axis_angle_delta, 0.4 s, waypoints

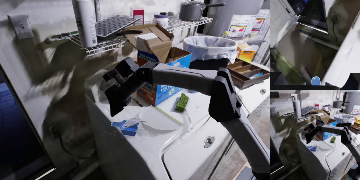R 522 246 102, 45 52 -73, 53 -81 -25, 43. Camera 86 482 564, 65 -51 -57, -61 -79 1

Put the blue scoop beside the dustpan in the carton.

position: 0.0 1.3 -6.2; rotation: -0.52 0.85 0.14 7.2; gripper: 4.4
